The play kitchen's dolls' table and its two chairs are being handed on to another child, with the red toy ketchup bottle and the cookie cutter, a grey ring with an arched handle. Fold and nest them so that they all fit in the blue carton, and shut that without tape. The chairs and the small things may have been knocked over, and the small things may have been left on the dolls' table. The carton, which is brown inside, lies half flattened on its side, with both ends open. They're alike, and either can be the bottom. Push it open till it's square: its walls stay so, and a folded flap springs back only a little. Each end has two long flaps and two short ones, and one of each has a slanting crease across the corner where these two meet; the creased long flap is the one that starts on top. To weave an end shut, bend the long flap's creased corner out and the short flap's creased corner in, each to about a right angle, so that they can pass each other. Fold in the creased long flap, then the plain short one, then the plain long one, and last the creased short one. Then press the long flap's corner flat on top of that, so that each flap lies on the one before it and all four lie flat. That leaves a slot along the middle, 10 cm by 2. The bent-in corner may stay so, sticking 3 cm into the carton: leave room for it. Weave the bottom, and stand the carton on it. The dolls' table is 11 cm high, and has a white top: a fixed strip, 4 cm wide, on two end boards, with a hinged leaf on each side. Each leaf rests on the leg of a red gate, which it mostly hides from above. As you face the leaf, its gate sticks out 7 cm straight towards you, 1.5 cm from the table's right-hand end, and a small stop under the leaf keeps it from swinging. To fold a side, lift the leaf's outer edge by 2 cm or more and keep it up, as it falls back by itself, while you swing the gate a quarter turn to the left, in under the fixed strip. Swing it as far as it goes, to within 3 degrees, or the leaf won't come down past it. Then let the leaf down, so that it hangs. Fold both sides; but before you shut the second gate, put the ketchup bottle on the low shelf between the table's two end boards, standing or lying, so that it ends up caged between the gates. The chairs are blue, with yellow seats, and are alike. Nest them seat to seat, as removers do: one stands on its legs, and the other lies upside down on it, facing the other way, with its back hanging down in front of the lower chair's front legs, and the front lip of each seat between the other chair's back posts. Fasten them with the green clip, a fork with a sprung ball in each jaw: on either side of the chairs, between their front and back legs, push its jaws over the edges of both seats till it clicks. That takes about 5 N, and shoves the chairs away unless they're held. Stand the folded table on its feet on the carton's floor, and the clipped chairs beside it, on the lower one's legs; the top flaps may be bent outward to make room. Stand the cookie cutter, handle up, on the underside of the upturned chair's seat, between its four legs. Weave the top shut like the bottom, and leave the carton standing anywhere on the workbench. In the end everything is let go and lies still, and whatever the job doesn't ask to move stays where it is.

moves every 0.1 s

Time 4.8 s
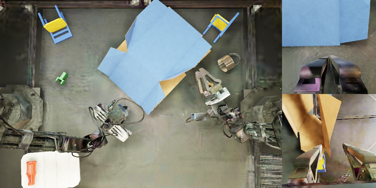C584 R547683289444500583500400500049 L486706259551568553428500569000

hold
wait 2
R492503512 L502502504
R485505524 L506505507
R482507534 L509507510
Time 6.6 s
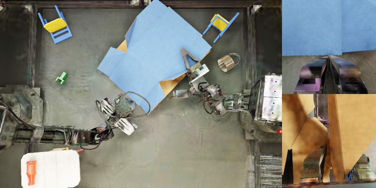C584 R533689309444501583499400500021 L491710264551568553428500569000

R500501501500500500487
R501502502500501500482
R500501502500501501487
R501501502
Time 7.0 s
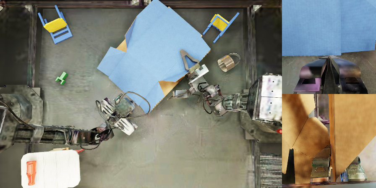C584 R533690309444500583499400500003 L491710264551568553428500569000

hold
hold
hold
R495491495
R489482489
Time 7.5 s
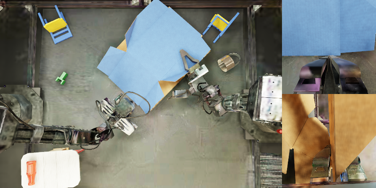C584 R533689308445501583499400500003 L491710264551568553428500569000

R482475482
R478473478
R475475475
R474478473
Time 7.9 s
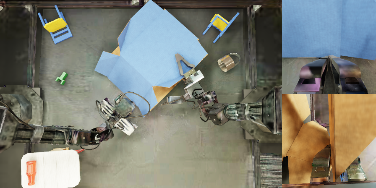C584 R527681302446501584499400500003 L491710264551568553428500569000

R474483474
R477487476
R479490479
R485493484
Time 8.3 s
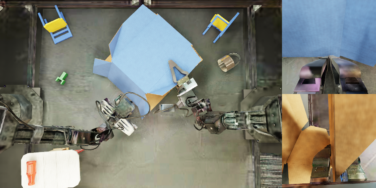C584 R521678296446500584500400500003 L491710264551568553428500569000

R487496485
R487496486499497500498 L500500502
R487497486499497500498 L500500502
R487497486499497500498
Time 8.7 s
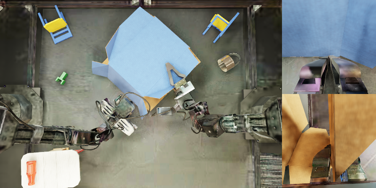C584 R519677294446500584500400500003 L491710264551568553428500569000

R487498486500497500498
R488498486500497500498
R488499486
R490499488
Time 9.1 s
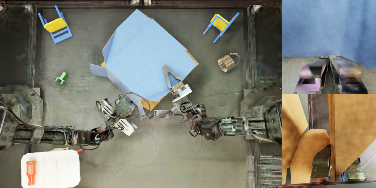C584 R517676291446500584500400500003 L491710264551568553428500569000

R492500490
R493500491
R494500492
R494501492
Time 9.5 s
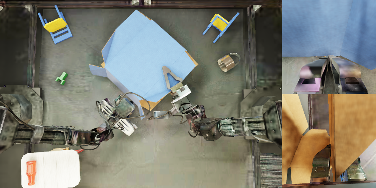C584 R516676291446500584500400500003 L491710264551568553428500569000

R494501492
R495500493
R496500495
R498500497
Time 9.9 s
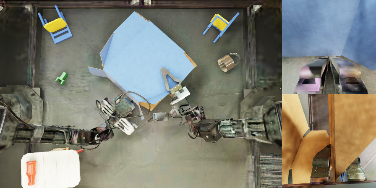C584 R515676289445500583500400500003 L491710264551568553428500569000

hold
hold
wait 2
R498501497
R496501496
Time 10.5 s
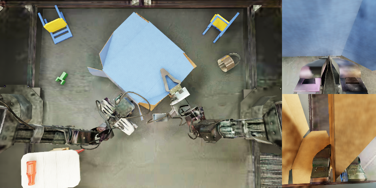C584 R514676289444500583500400500003 L491710264551568553428500569000

R496500496
R498500498
hold
hold
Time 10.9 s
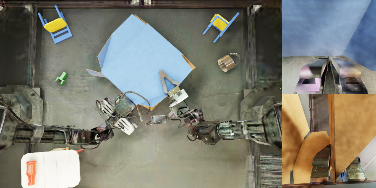C584 R513676287444500583500400500003 L491710264550568553428500569000

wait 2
R502500502
R502500502
R501501502
R501501502
R501500502
hold
L493490491
L485480483
L486480482
L485478483493503497514
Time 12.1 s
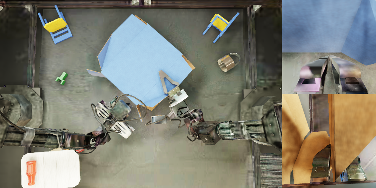C584 R513676287444500583500400500003 L488704261550568553427501568002

L484475489487503495507
L485473496483503492505
L487476501481502491500
L489477503480502490506
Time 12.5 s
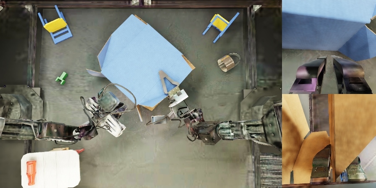C584 R513676287444500583500400500003 L484695261558571539429522567008

L490478502480502490506
L490478502481502489508
L490477501482503488506
L490477501483503487508
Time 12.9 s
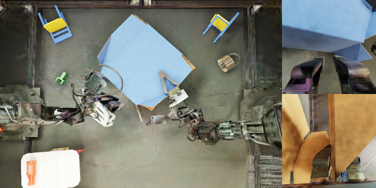C584 R513676287444500583500400500003 L481686264569569523434547559018

L490477501483503486506
L489476501484503486509
L488476502485503486506
L488475502485503485509
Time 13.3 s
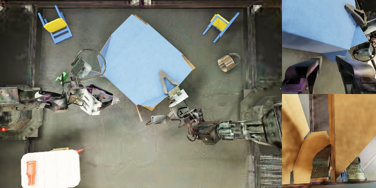C584 R513676287444500583500400500003 L478676267580559510445568548028

L488475502485503484507
L488474504484502483510
L487474506485502483507
L485476507486501483509
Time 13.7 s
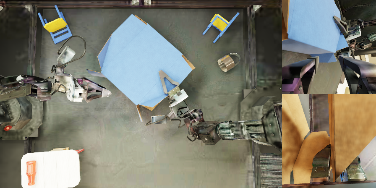C584 R513676287444500583500400500003 L473666271591542501461585535040

L483478508486501483506
L482479509486500483500
L481480511485500483500
R499489500500496500498 L479482513485499483500
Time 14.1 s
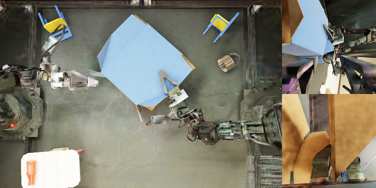C584 R513676287443500582500400500003 L467658277598522498479596520044

R498478501499492500498 L478484515485498483500
R496478502500485500498 L478488516484497483500
R496483501501481501498 L478490516484497483500
R496490501501479501498 L486493508489498489500
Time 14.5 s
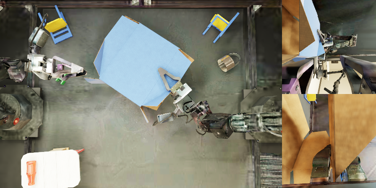C584 R512671288430502572498400501003 L459653284600503501497600504044

R495493501500478502498 L493497501494500494500
R494494500501478502498 L499500495497502498500
R495496500501478501498 L500501495498502499500
R495496499501478501498 L500501497
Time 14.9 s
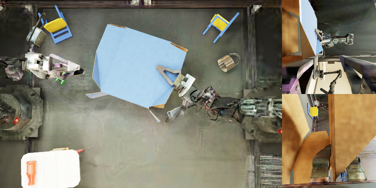C584 R510671290414502551498400502003 L458653284600501501499600501044

R495496498501478501498 L500501497
R495496498501477501498 L500501497
R496497499501477501498
R496497499501478501498
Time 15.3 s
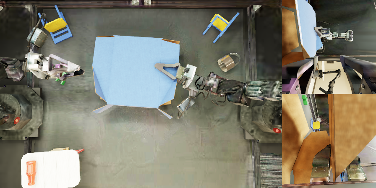C584 R509672291404503527498400502003 L458653284600500500500600500044

R495497499501478501498
R494503498502485502498
R496507498502492502498
R496506496501497502498
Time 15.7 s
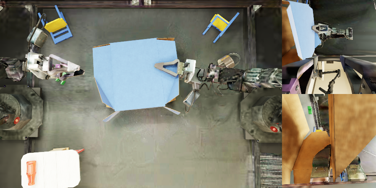C584 R509674291401503513497400501003 L458653284600500500500600500044

R496504497
R497505499
R497506499
R497508499
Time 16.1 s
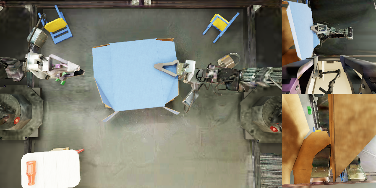C584 R509676291401501512499400500003 L458653284600500500500600500044

R497507498
R498505498
R498505498
R498505499
R498504501
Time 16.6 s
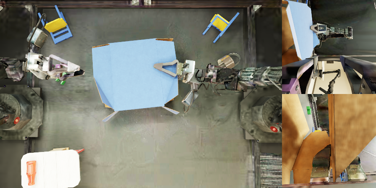C584 R508676291401499512501400500003 L458653284600500500500600500044

R498504503
R499504504
R499504502
R499504501
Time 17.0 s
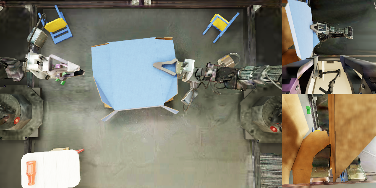C584 R508676292401499512501400499003 L458653284600500500500600500044

R499505500
R500504500
R500504500
R500504500
R499504500
R500504500
R500504500
R500504500
R500504499
R500504499
R500504499
R500504499
R500504499
R500502500
R500500499
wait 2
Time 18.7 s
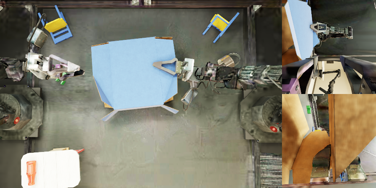C584 R508676292401500512500400500003 L458653284600500500500600500044

hold
hold
hold
L499514503
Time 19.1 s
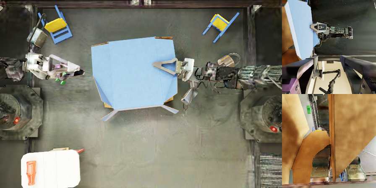C584 R508676292401500512500400500003 L458653284600500500500600500044

L499529506
L498532506
L502533508
L508535508
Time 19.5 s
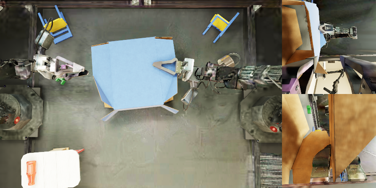C584 R508676292401500512500400500003 L458665286600500500500600501044

L507526505
L519515501
L531507502
L530504500
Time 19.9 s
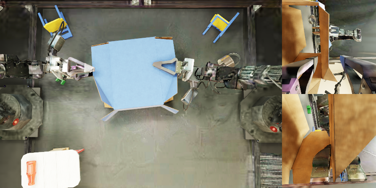C584 R508676292401500512500400500003 L465671286600500500500600499044

L528504501
L526503504
L524502503
L521502502
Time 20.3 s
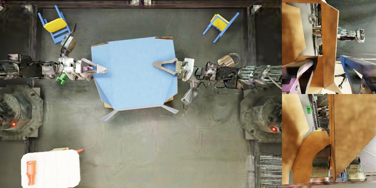C584 R508676292401500512500400500003 L474673286600501500499600499044

L517502503
L515500502
L513499501
L511499501
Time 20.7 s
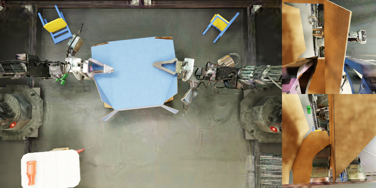C584 R508676292401500512500400500003 L478674287600501501499600498044

L510499501
L507498501
L504497501
L503496501
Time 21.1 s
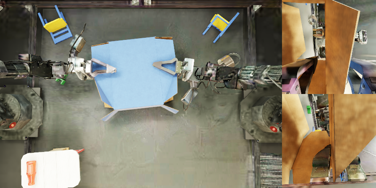C584 R508676292401500512500400500003 L480675287600501501499600498044

L502498501501500499490
L502498501501500499490
L502498500501501499482
L502498500501501499487
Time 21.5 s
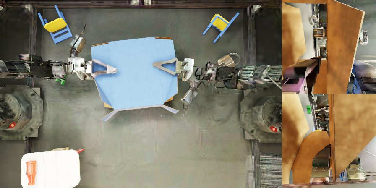C584 R508676292401500512500400500003 L480676287600501501499600498026

L502498500501501498482
L502498500502501498488
L502498500502500499482
L502498501501500499488
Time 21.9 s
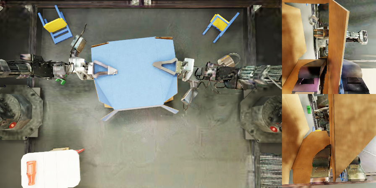C584 R508676292401500512500400500003 L480676287600500501500600499003

L501498500
L501498500
L501498500
L501498500
R500501499499500500528 L501498500
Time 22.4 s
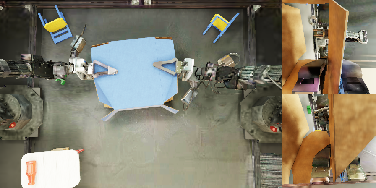C584 R508676292401501512499400500007 L480676287600500501500600499003

R500501499499500500528 L501498500
R500499499500500501519 L501498501
R499495500
R500495500
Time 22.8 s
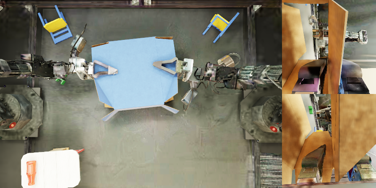C584 R508677292401502512498400501029 L480676287600500501500600499003

R500496500
R500497501
R500497500
hold
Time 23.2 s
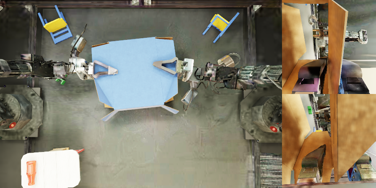C584 R508677292401501512499400501029 L480676287600500501500600499003

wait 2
R515498498
R529497496
R531496498
R534496500
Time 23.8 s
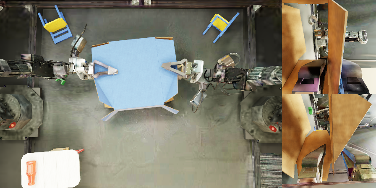C584 R516676290401501511499400501029 L480676287600500501500600499003

R537497497
R533498498
R532503494499500495500
R534508488497499491500
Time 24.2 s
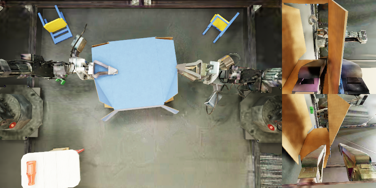C584 R528675288401503511497400501029 L480676287600500501500600499003

R525508490497500492500
R517516487496500487500
R512523480494499482500
R512528475493498478500
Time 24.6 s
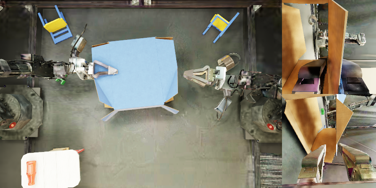C584 R534679283402520510481402505029 L480676287600500501500600499003

R512531473494498476500
R513530474497498475500
R513529475498498475500
R509519482501501476500
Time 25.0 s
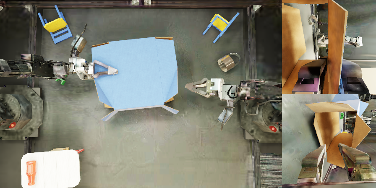C584 R538688274412547507454412507029 L480676287600500501500600499002

R506509489504504476500
R496486500508509481500
R488468510511513484500
R484459498510515485500
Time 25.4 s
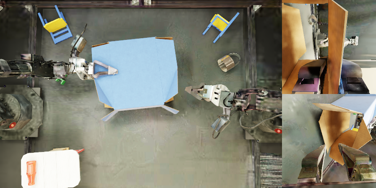C584 R538684273427565521435425506029 L480676287600500501500600499002

R484457484510516485500
R484463472512512487500
R487471470513510488500
R490480474511509490500
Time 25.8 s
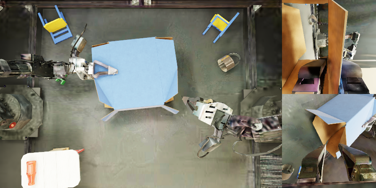C584 R534673263442571539425435507029 L480676287600500501500600499002

R488484482512512491500
R486485488513515492500
R484487495514518493500
R484489499513519494500
